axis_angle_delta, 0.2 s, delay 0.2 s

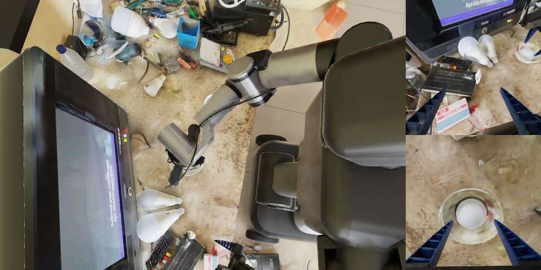R 380 -12 63, 1 0 -100, 98 -17 1, 81. L 241 309 155, 78 -24 -58, -28 -96 2, 101. Camera 298 119 1049, 3 -23 -97, -99 -15 0

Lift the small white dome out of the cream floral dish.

right position: -0.4 -0.2 -3.5; rotation: -0.33 0.89 -0.31 0.6; gripper: 8.0
